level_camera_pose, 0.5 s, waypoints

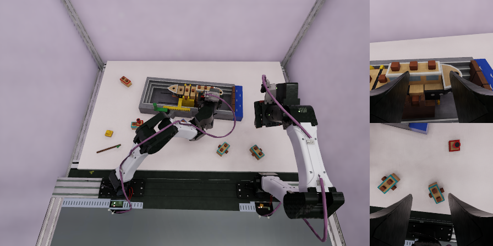R 308 724 403, -7 83 55, 99 0 13, 54. L 114 787 601, 16 -14 98, 99 1 -16, 60. Camera 935, -1 88 48, 100 2 0
R577681351493583555599500513054 L528697400516486598599501484060

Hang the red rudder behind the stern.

R577681351493583555599500513053 L526693399511484598599500489060
